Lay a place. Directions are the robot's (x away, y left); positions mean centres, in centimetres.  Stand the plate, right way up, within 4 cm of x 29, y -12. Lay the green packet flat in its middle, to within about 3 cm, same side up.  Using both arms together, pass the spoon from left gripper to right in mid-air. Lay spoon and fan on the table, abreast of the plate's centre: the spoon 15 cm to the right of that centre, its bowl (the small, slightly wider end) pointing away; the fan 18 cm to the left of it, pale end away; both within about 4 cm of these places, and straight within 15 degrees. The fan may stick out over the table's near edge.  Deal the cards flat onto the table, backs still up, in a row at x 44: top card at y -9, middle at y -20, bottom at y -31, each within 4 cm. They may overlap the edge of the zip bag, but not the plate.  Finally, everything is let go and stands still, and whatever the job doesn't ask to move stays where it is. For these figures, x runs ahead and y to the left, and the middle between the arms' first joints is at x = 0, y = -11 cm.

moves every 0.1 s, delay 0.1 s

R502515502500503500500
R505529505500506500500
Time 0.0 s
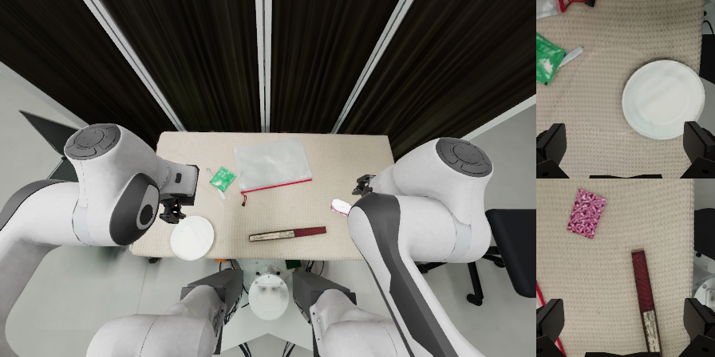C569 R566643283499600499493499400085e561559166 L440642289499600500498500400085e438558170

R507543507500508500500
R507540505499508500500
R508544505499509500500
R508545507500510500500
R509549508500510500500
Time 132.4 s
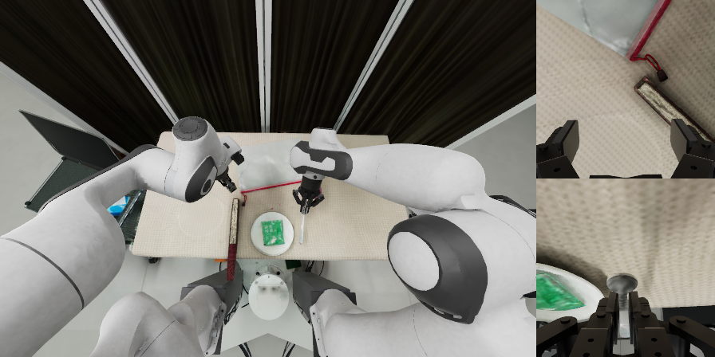C569 R539700291490572431599501487008e569569253 L459667313500600502568501427071e430551210

R519511479501487499493 L460492497498503500500
R514513482502490498493 L458492497498503500507
R511514486502493498493 L457491497498503501507
R510516488502494499493 L452491498498504501505
R509514490502495499493 L460492498498503501500
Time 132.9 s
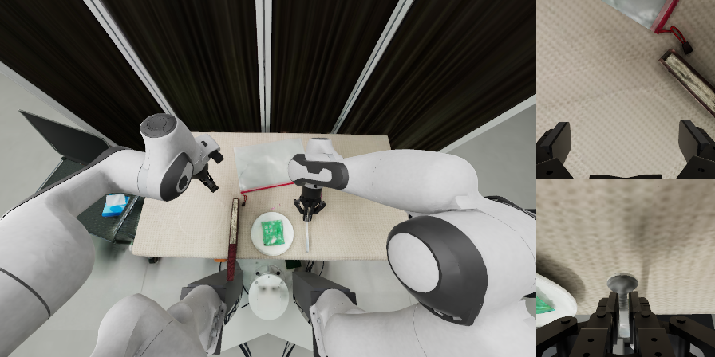C569 R541705285496572431600501495008e569569253 L445665314500600502567501426078e427551207

R509513493501496499493 L458491498498503500506
R509512495501496499493 L456490499498503500506
R509513497501496499493 L451489500498503501500e500500495
R509511498501496499493 L458489500498503501500e502500497
R508511499500497499493 L472490500498503501500
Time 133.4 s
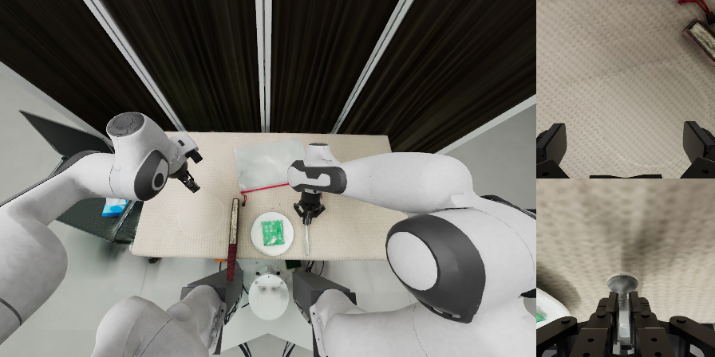C569 R542709282497573431600501496008e569569254 L428663314501600502566501424085e424552204

R508510499500497499493 L486492500498503501500
R509510500500497499493 L495494500497502501500
R509510501501497499493 L497495500497502501500
R509508501501497498514 L497495500497502501500
R509506501501497498507 L496494501497502501500
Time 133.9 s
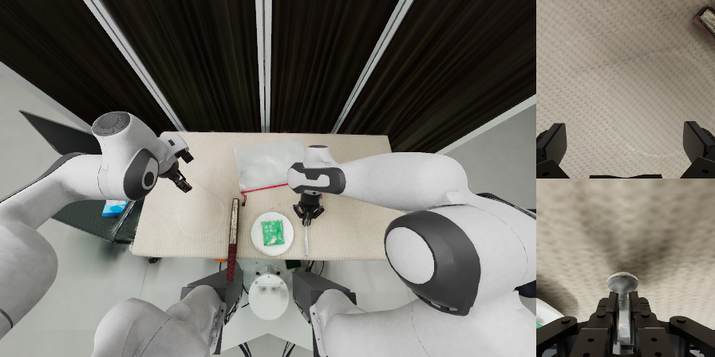C569 R541711281496572431600502496008e569571255 L425663314501600502565501424085e424552203

R509505501501497498518 L496494501497502501500
R509504501501497498509 L496494501497502501500
R509502502500497498518 L497495501498502501500
R509499502500497498510 L497495501498502501500
R510486505500497498509 L497496501
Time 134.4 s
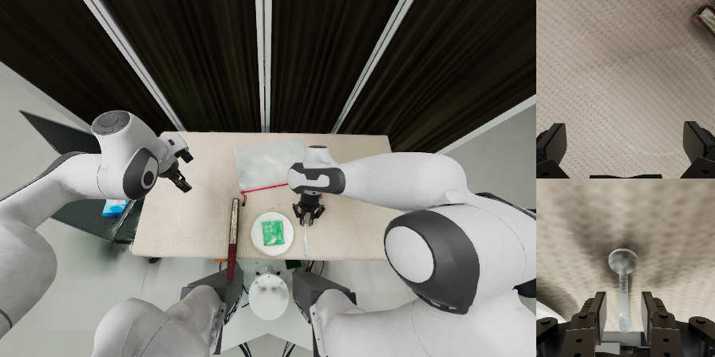C569 R541711281496573431600502497031e569570255 L425663313501600502565501424085e424552203

R510473509500497498500 L497497501
R520462513503498498506 L497497500
R528456515506500498506 L497497500
R530459512507501498500 L497497501
R540465508509503498511 L497497501
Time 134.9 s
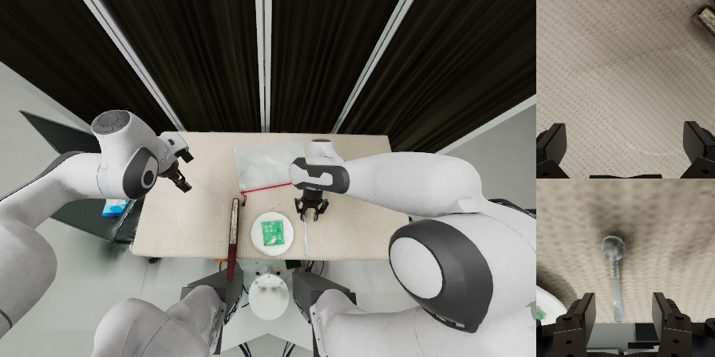C569 R545703287498577436600500496042e569566250 L425662314501600502564501423085e424552203

R546473503510504498511 L497497501
R551478501512505498508 L497497501
R541485499511504499500 L497497500
R541486500512504499511 L497498501
R542486501513504498511 L497499501
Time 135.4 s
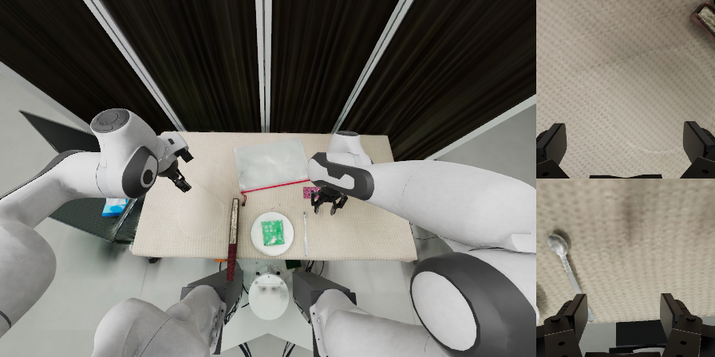C569 R560696291496584446599498489056e569559238 L425662314500600501564501423084e424552203

R546485503515505498508 L498500501
R538486501512504499500 L498501500
R539485501512504499510 L498501500
R540485502513504498510 L498501501
R542485504514505498510 L498501501
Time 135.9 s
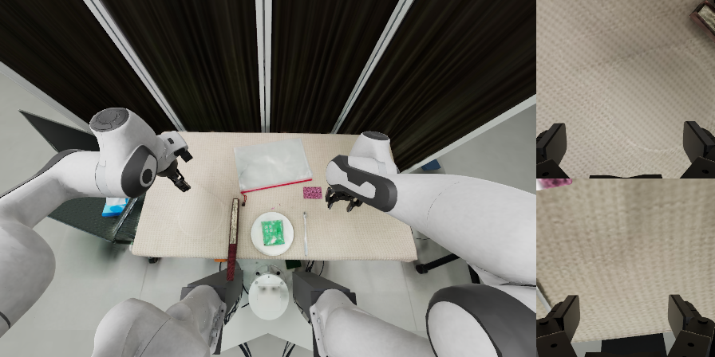C569 R574692295495592461598498482072e569555229 L425661313500600501564501423084e425552203

R536487501512504499500
R533488499510503499511
R528489499509502499511
R525491499508502499508
R522492499508502500500
